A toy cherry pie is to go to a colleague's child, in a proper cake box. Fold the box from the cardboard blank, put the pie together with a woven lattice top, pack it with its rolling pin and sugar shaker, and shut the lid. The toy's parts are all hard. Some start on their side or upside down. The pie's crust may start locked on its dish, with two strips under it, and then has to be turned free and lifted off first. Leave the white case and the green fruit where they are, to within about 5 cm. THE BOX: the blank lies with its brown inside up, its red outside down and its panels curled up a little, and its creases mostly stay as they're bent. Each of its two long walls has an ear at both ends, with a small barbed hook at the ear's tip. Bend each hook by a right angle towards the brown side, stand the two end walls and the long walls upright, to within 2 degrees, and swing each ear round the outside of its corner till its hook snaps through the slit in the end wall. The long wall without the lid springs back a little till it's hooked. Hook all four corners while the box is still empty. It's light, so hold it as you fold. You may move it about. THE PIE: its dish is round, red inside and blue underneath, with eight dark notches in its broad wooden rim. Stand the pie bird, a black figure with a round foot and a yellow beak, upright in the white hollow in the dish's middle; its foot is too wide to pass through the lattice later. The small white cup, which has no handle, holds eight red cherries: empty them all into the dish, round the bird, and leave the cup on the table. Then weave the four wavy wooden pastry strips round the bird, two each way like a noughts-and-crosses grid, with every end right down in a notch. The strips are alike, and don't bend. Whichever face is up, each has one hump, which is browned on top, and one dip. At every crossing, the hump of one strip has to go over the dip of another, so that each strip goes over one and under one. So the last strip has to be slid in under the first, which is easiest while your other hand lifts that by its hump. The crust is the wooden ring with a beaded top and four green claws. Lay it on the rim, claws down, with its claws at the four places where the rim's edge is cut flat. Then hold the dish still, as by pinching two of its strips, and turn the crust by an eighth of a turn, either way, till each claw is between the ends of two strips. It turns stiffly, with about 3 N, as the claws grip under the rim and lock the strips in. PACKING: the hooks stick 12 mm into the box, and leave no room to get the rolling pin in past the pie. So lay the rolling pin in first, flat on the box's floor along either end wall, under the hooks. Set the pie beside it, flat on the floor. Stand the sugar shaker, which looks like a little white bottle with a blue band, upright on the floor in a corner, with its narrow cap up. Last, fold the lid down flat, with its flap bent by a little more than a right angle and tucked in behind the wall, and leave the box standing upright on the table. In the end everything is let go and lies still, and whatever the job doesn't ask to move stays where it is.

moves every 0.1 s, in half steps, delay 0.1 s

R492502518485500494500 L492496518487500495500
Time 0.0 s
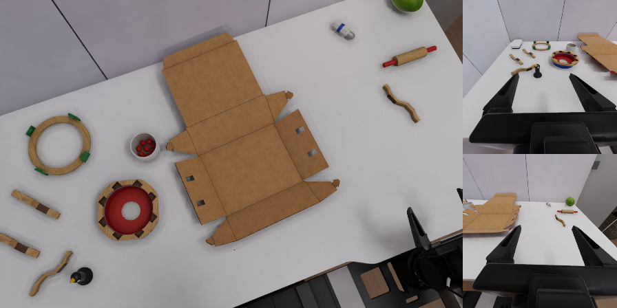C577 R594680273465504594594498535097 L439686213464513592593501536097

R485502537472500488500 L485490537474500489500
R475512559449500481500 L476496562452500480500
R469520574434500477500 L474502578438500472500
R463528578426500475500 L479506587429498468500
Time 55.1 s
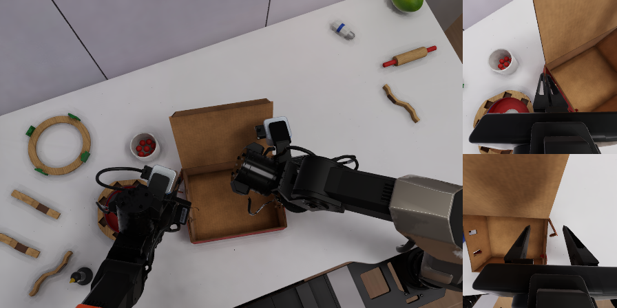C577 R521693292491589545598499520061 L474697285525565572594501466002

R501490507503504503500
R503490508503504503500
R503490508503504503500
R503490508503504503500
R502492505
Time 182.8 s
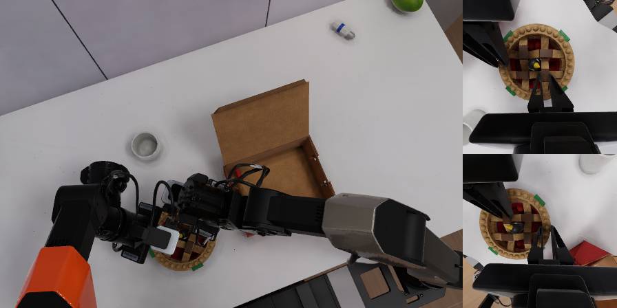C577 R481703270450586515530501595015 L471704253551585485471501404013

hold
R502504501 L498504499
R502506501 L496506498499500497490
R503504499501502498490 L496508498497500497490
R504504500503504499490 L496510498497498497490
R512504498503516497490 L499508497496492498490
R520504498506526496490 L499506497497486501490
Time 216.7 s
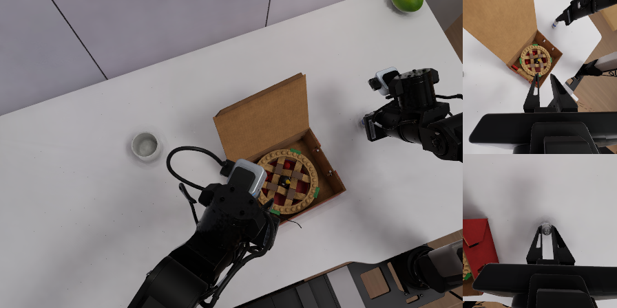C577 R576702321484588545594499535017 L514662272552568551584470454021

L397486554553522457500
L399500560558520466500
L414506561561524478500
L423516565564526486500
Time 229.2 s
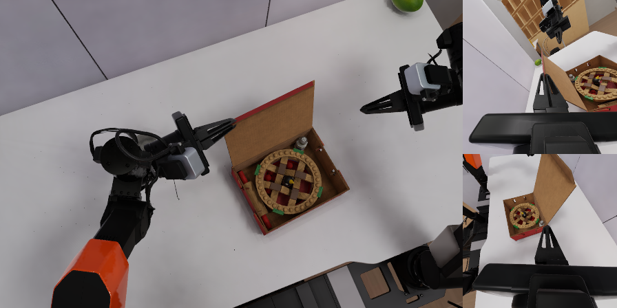C577 R559667310413547489487500599000 L503657301589500546536562431002

L522494453560502532498
L521498455562502533498
L519500454563502531498
L519502456561502530498
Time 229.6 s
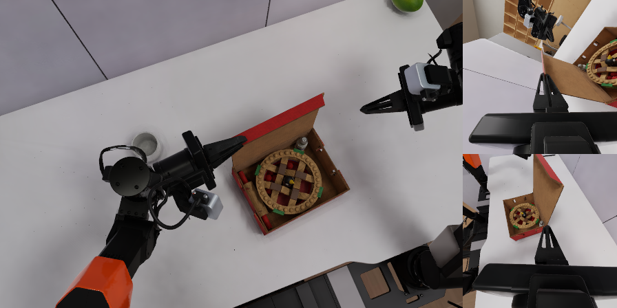C577 R559667310413547489487500599000 L507658293589500546517593468002

L518506458560502532498
L517508459560502532498
L516512461560502532498
L515514463560502532498
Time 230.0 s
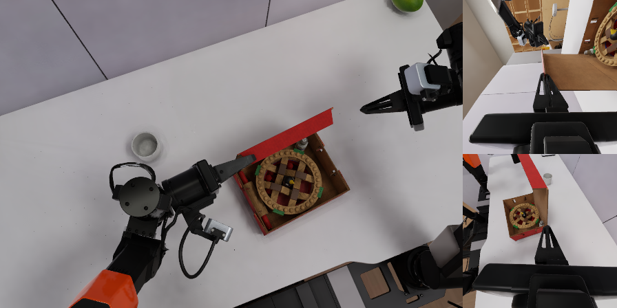C577 R559667310413547489487500599000 L511660286589500546493599514002

L515516465561500530498
L514518467559500529498
L514522467557502530498
L512520470541502521498
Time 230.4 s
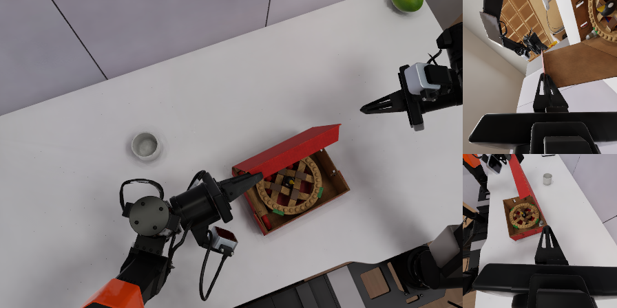C577 R559667310413547489487500599000 L514663280589500546472579555002

L512520472524500515498
L508514482510500506514
L504504491502502501507
hold
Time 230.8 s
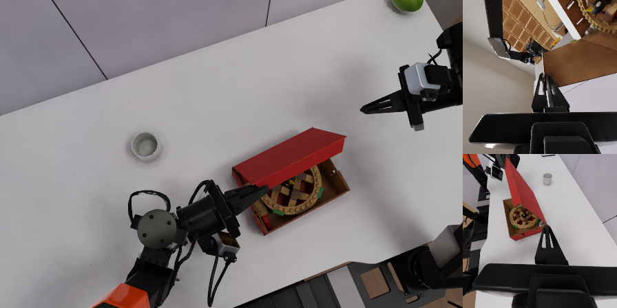C577 R559667310413547489487500599000 L516666276589500546466566567007

hold
L496500500
L496500500
hold
L480500492
L459498483
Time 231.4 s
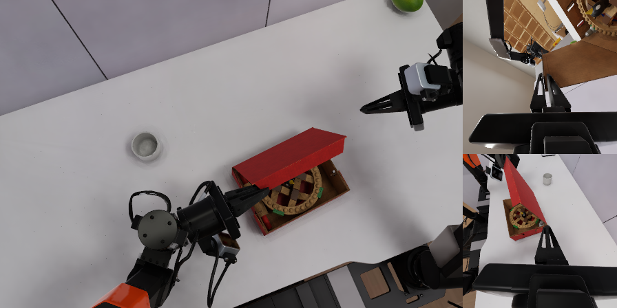C577 R559667310413547489487500599000 L516667275590500545467566567007

L453498483
L456494486
L475492492
L488492497
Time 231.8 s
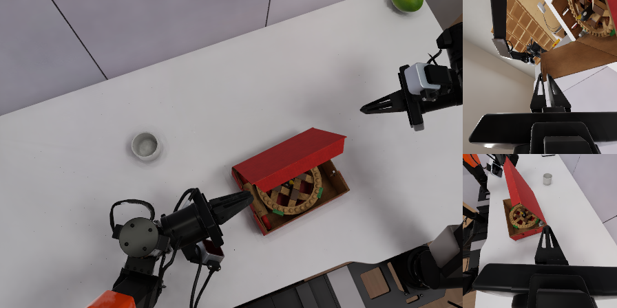C577 R559667310413547489487500599000 L509667272590501545466567567007

L496494498
L498496499
L498496499
L498496499
hold
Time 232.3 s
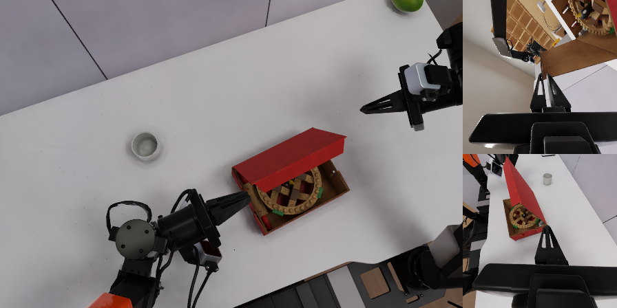C577 R559667310413547489487500599000 L508667272589500545466566567007

hold
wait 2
R472498490 L479500489
R446494479 L457502478
R412484461 L433500470
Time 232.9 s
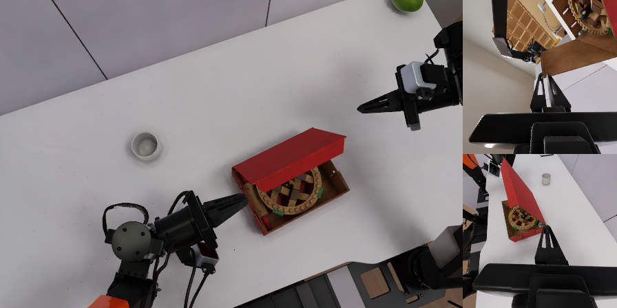C577 R556667310412547490489501599000 L506667270590500544467566567007

R398478453506496500500 L419496462
R408480444508494501500 L432494471
R424486442507496503500 L451494482
R474506437 L478496491
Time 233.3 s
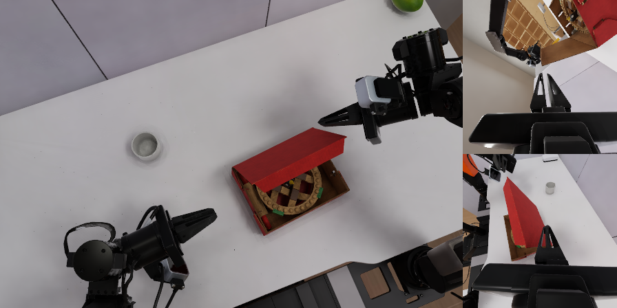C577 R538666303413548490489501599000 L493667264590500544467567567007

R515522428504496502500 L490498498
R536536430 L500498500
R535544432
R532554440
